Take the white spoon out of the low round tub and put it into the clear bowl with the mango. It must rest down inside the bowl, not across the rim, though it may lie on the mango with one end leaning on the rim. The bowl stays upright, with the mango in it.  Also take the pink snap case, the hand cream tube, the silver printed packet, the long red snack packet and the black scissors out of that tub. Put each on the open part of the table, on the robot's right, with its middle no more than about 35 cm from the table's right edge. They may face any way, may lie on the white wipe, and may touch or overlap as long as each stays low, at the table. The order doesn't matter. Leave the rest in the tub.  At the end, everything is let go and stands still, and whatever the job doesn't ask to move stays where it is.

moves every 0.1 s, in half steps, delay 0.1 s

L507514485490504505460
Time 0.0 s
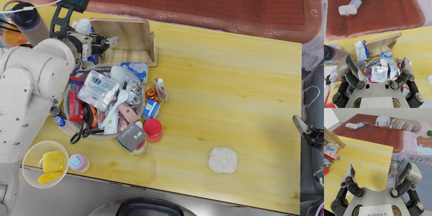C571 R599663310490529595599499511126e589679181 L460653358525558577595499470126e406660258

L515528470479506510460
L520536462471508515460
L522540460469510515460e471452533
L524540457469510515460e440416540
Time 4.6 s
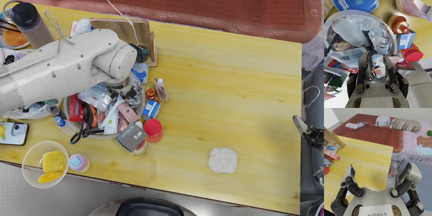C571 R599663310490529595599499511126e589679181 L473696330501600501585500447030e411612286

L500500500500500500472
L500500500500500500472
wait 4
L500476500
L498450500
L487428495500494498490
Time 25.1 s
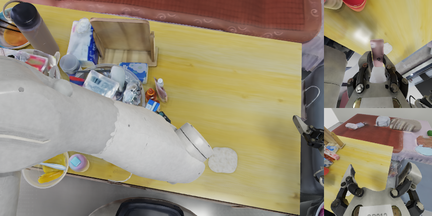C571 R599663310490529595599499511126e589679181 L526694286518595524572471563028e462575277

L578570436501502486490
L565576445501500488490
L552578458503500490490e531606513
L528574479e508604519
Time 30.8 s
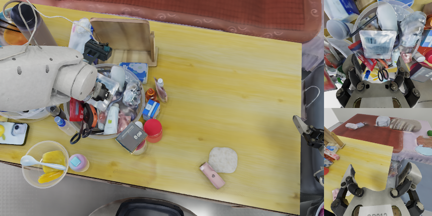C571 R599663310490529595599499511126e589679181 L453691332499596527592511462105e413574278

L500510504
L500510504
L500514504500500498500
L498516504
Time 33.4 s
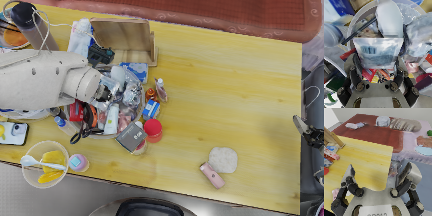C571 R599663310490529595599499511126e589679181 L453701335500596527592510462099e415580282

L498500500500500500482
L498500500500500500482
hold
L498476500
L498450500
L518416502
L536398500
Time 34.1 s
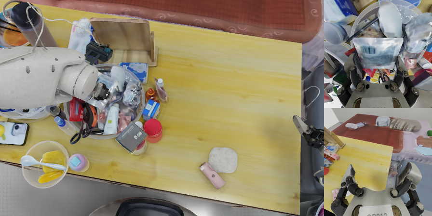C571 R599663310490529595599499511126e589679181 L453695334500597526592511462099e415577280

L578422500502504496490e509476489
L610454497504508496490e529500511
L628484491501510494490
L630494489499510494490
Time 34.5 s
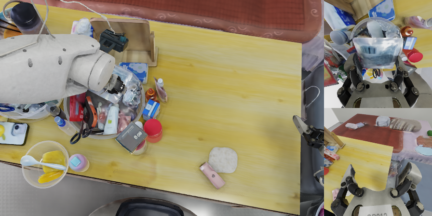C571 R599663310490529595599499511126e589679181 L471682333503596527591509459099e420574279

L628500491499508494490
L628500491500508496490e565534527
L628502491500508496490e565540525
L632504488499506492490
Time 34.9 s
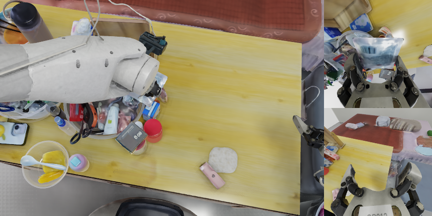C571 R599663310490529595599499511126e589679181 L492682332506596527589507455098e432577284

L628516489499506494490
L624528489501508494490
L613548488499508494490
L608562491499508494490e575582508
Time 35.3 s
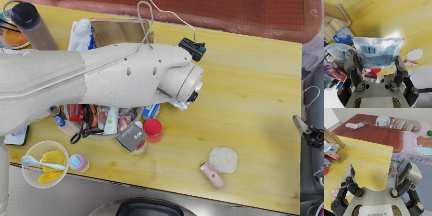C571 R599663310490529595599499511126e589679181 L517686330511596527587504450098e448586286

L598578492500506496490e571594503
L591588487497504494490
L575594488497506494490
L562596494500504496490
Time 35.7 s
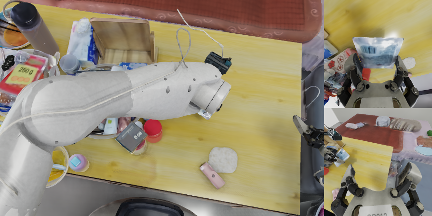C571 R599663310490529595599499511126e589679181 L537704328517595526583501445098e463605285

L538586496
L524576496
L512554501e514562482
L506538499e505550487
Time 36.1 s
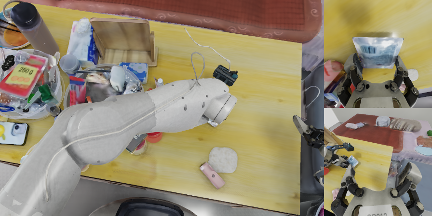C571 R599663310490529595599499511126e589679181 L542718328517595527583501444098e471617281

L507518493
L506506495
L506498497
L504498498
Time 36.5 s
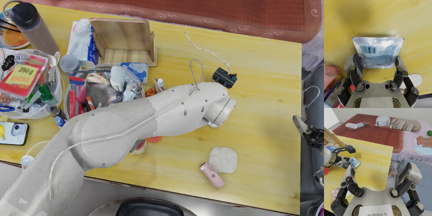C571 R599663310490529595599499511126e589679181 L543721328517595527583501445098e472623280

L504498498
L504498498
hold
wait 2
L500500500500500500519
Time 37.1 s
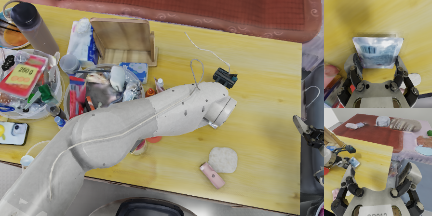C571 R599663310490529595599499511126e589679181 L543721328517595526583500445098e472623280

L500498500500500500519
L500498500500500500515
hold
hold
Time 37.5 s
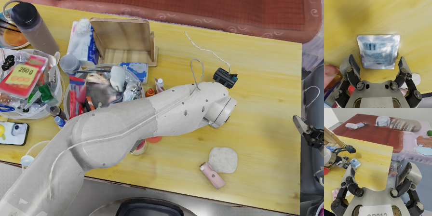C571 R599663310490529595599499511126e589679181 L543721328517595526583500445115e472623280

hold
L496476496500500500460
L491452493500500500460
L477420494500496500460
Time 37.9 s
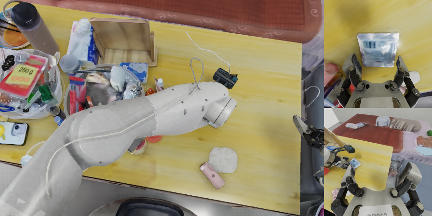C571 R599663310490529595599499511126e589679181 L542717327517595526583500445084e468618282

L465404490498492500460
L447398489498488500471e419432533
L434402489496484500485e412440527
L428410483494482499500
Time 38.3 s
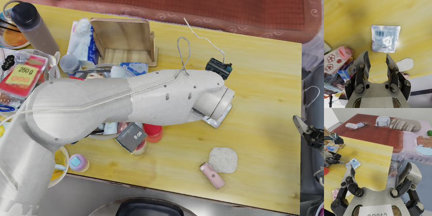C571 R599663310490529595599499511126e589679181 L533701325513596526588501452045e457607288

L424414484496482498500
L412428481496482500500
L403440480496480500500
L397458476496480500500
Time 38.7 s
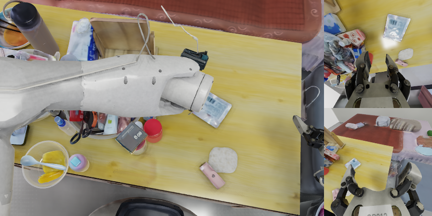C571 R599663310490529595599499511126e589679181 L514684321509597523594499467043e437595289

L393472477496480500500e404466484
L389488473494482501500e411462477
L381498476496482502500
L379504474496482504500
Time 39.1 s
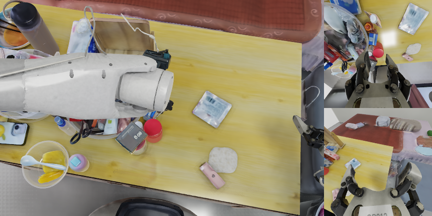C571 R599663310490529595599499511126e589679181 L492680316506598521598498480043e418589285

L382504472496480502500e419468458
L389510477496480502500
L395520481496482502500
L426538488496488502500
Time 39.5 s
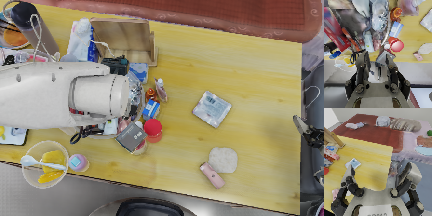C571 R599663310490529595599499511126e589679181 L472682312502598519600499492043e404585279

L453552497498494502500
L480548498e509500505
L490540499e521488508
L495518507
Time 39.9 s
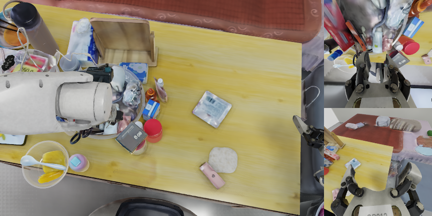C571 R599663310490529595599499511126e589679181 L465691310501599517600499496043e400587277

L494506505
L498500504
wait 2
L498506502
L498512504
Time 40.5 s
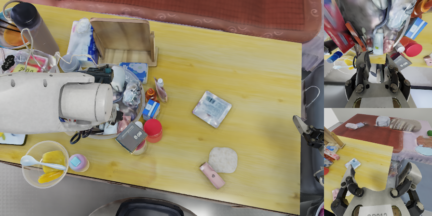C571 R599663310490529595599499511126e589679181 L464692311501598518600500496043e402586278

L498518502
L498516500e525480505
L500516500e531474507
L495512509
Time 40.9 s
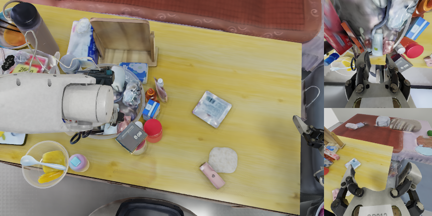C571 R599663310490529595599499511126e589679181 L465695311501598517600500496043e404586279

L495516507
L498514502
L498514500e523484506
L500516502e529480505
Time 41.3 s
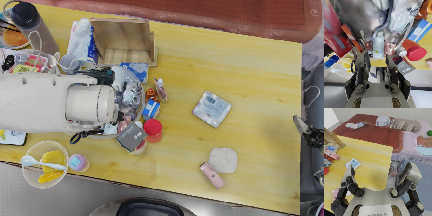C571 R599663310490529595599499511126e589679181 L465697312501598517600500496043e407584280

L495510507
L496512504
L498514504
L498514500e519492504
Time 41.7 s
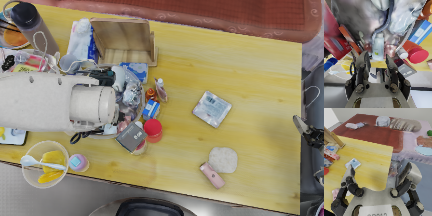C571 R599663310490529595599499511126e589679181 L465699312501598518600500496043e411582281

L498514500e523490504
L496514504
L496512504
L498514502
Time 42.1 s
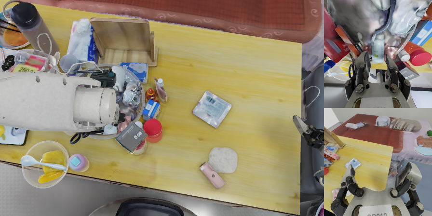C571 R599663310490529595599499511126e589679181 L464701313501598518600500496043e414582282

L498516502
L498514502e515500505
L498510500e514496503
L500500500
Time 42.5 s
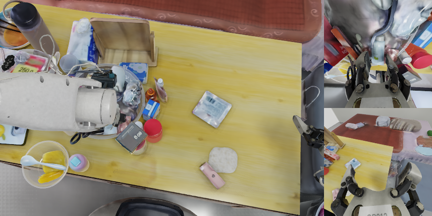C571 R599663310490529595599499511126e589679181 L465704313501598517600500496043e415583283

L500500500
hold
hold
hold
L500500500500500500460
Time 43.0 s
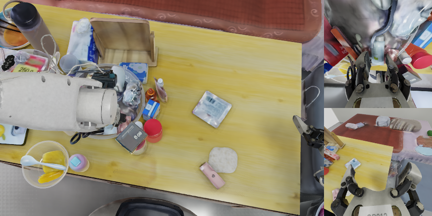C571 R599663310490529595599499511126e589679181 L465704313501598518600500496043e416582283

L500500500500500500460
L498502500500500500467
L500502500500500500467
L500500500500500500467
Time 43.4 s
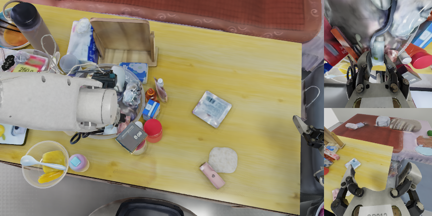C571 R599663310490529595599499511126e589679181 L465704313501598518600500496034e416582283

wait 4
L498478496
L497454492
L503420490
L511400487
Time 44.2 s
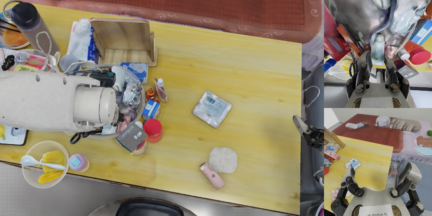C571 R599663310490529595599499511126e589679181 L464698312500599517600501496034e415579281

L539416488504514498490
L561440488504528496490
L581470484502536498490
L591486487504538498490
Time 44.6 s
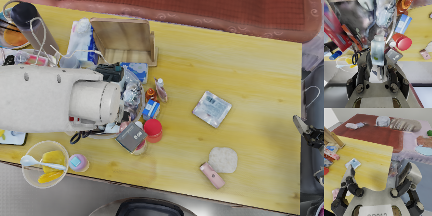C571 R599663310490529595599499511126e589679181 L472684309503598518599499484034e416570276

L599496486504538498490
L599498486502538498490
L601500486502538498490
L603500485502538498490
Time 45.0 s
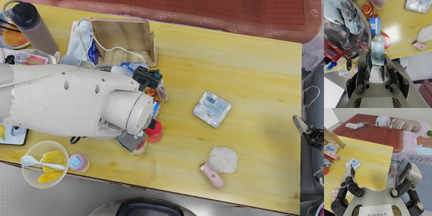C571 R599663310490529595599499511126e589679181 L491683306510598518591499458034e429569279

L603506483502538498490
L599512486504538498490e560530516
L591524487502538498490e554540519
L589530483500536498490
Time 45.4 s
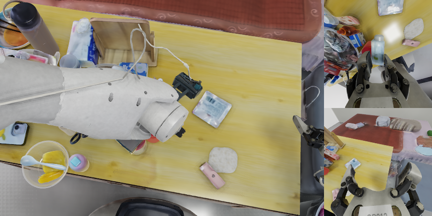C571 R599663310490529595599499511126e589679181 L513686304517597516573499432034e444574281

L579540486502536498490
L573546486502538498490
L565560489502536498490
L563568491502536500490e553566509
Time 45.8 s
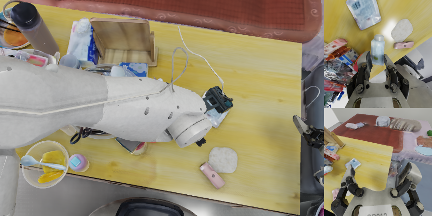C571 R599663310490529595599499511126e589679181 L529695301523597513552499415034e456583283

L553576490502530500490e545576509
L547578489500524498490
L531574491498514500490
L518566498
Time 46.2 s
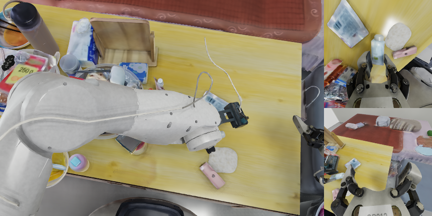C571 R599663310490529595599499511126e589679181 L538710300525596509536500407034e464596284

L510548501e503556506
L506534499e491546509
L504516496
L502504498
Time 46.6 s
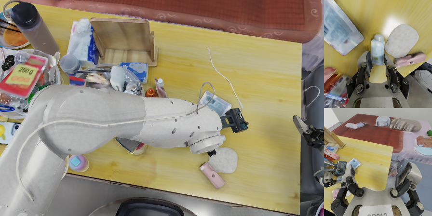C571 R599663310490529595599499511126e589679181 L539717299524597509535500406034e466604285

hold
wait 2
L498498502500498500529
L500498502500498500529
L500498500500500500524
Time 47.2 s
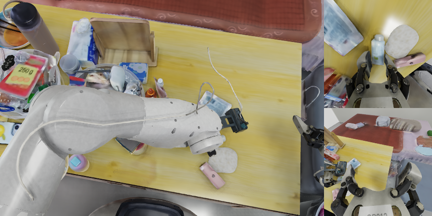C571 R599663310490529595599499511126e589679181 L539717300524597509536500407046e466605285

L500498498500500500507
hold
hold
hold
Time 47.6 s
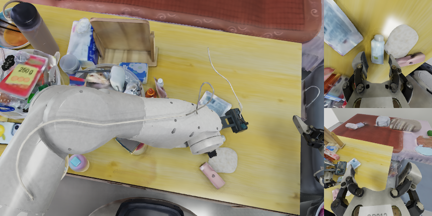C571 R599663310490529595599499511126e589679181 L539717299524597509536500407061e466604285

hold
L496476500500500500472
L492450499500500500472
L477420506500492498482
L461404510498484498500e431442513
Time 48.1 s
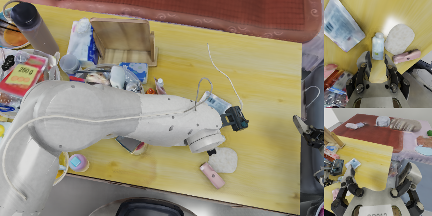C571 R599663310490529595599499511126e589679181 L538711299524597509538499407036e462599285

L442400520498476500500e413444513
L436404521496470498500
L424416526494468499500
L417424531494466499500
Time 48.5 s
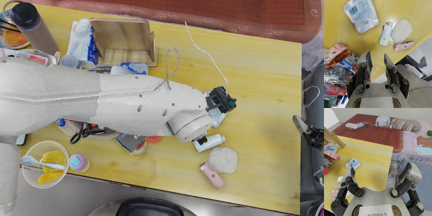C571 R599663310490529595599499511126e589679181 L523690304522597511557496418034e444587287

L403442532494464499500
L397456533496466500500
L389478534494466501500e396504489
L387490536494468501500e396516485
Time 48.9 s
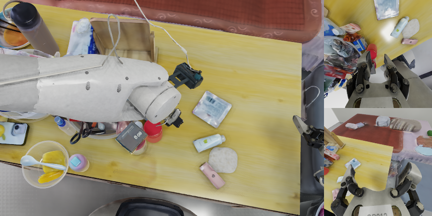C571 R599663310490529595599499511126e589679181 L503680312519597513576494435034e425582284

L387500532492466499500
L387502532494466501500
L385504534494466501500
L385504534494468501500e420520466
